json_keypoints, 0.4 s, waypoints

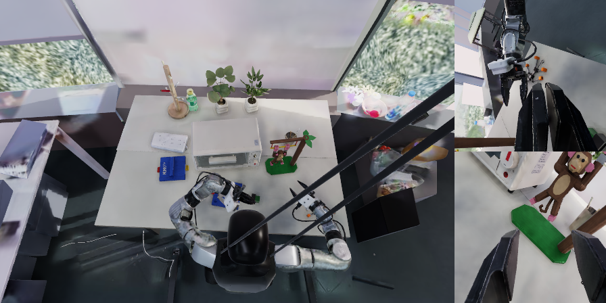R 304 -224 110, 79 58 -19, 58 -63 51, 41. L 191 -27 220, -26 -89 -37, -44 45 -78, 0. Camera -84 47 1137, 47 3 -88, 5 -100 -1
{"right": {"points": [208.4, -294.1, 132.0, 285.8, -205.3, 93.9, 321.3, -243.7, 125.3]}, "left": {"points": [222.0, 79.8, 264.2, 186.3, -22.8, 212.3, 195.0, -31.8, 227.9]}}

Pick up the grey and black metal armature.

{"right": {"points": [194.2, -337.1, 172.5, 246.0, -256.1, 94.7, 288.6, -266.0, 135.8]}, "left": {"points": [222.0, 79.6, 264.0, 186.2, -23.0, 212.2, 194.9, -32.0, 227.8]}}
